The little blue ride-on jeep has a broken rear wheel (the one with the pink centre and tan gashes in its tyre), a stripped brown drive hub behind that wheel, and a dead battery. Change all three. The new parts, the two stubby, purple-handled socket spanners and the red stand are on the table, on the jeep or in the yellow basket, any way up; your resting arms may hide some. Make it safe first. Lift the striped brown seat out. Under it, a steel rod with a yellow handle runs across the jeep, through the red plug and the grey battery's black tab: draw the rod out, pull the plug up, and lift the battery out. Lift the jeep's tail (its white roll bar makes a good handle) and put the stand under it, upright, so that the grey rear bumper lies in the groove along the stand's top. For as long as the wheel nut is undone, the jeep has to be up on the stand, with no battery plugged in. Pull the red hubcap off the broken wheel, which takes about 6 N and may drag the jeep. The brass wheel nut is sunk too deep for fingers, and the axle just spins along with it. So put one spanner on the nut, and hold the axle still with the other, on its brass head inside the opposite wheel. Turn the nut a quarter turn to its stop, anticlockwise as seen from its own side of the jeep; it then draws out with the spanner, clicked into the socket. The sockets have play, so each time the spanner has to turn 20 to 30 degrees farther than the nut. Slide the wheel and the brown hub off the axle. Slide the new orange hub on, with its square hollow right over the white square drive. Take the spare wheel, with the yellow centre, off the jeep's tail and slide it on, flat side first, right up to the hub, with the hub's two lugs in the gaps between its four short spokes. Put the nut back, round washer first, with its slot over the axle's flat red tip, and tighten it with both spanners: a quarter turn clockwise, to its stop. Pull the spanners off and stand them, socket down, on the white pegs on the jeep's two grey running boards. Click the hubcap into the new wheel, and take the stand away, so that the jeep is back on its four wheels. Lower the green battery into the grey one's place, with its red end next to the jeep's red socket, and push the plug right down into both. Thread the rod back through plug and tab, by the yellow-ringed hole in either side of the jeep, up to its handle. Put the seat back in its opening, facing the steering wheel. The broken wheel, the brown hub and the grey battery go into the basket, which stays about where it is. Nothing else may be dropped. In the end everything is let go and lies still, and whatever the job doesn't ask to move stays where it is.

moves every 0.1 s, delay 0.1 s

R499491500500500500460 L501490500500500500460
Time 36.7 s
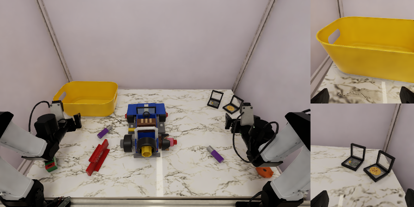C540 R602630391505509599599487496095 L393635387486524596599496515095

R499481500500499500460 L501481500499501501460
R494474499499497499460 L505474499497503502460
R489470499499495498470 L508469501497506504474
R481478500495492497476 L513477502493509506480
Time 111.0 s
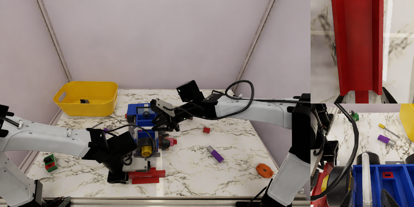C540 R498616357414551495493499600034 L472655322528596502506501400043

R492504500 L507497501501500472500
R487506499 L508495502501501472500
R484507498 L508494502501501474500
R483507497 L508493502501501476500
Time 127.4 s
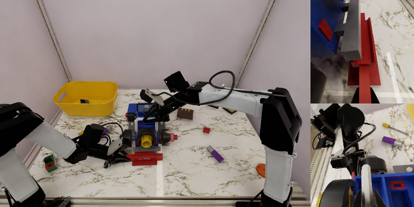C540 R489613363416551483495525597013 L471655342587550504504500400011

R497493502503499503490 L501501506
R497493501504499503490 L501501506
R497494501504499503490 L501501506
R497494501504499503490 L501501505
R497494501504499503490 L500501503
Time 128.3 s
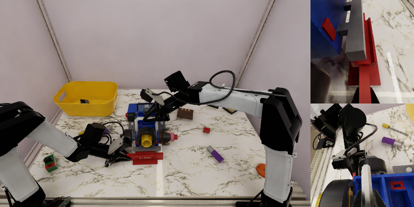C540 R489613363416551483495525597013 L472655343587550503504500400011

R497494501503499502490
R497494501503499502490
R497494501503499502490
R497494500503499502490 L500500502
R497495500503499502490 L501498502
R498496499503499502490 L502498502
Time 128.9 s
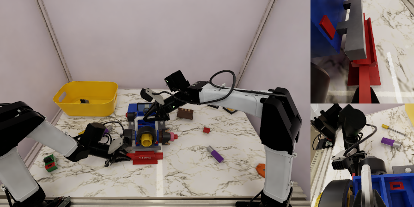C540 R489612363415551483495524597013 L472655343586550503504500400011

R498496499503499502490 L501499502500498500490
R498496499503499502490 L501499502
R498496499503499502490 L501499501
R498497499503499502490 L501499501
R498497499502499501490 L501499501
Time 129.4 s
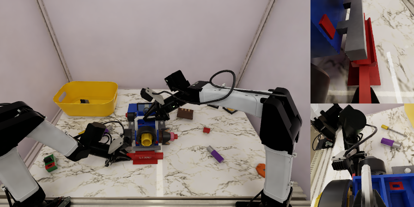C540 R489612364415550483495524597012 L472655344586550503504499400011

R498498498 L501499502
R498498497 L501499501
R498498497 L501499501
R498498497 L501499501
R499499497 L501499501
R499499497 L501499501
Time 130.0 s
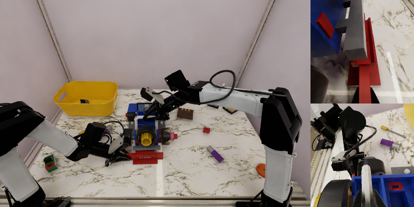C540 R489612364415550483495523597012 L472655344586550503504500400011

R499498497
R499498497
R499498497
R499499497
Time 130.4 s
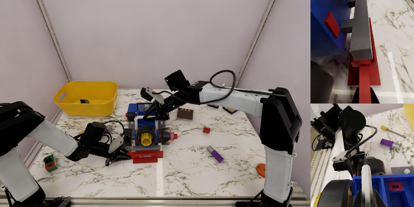C540 R489612364415550483495523597012 L472655345586551506507500400011

R499498497 L500499498
R499499497 L500499498
R499499498 L500499498
R499502496503499500490 L500499498
R499505495504500500490 L500499498
R500507494505500500490 L500499498
R500510492506500500490 L500499498
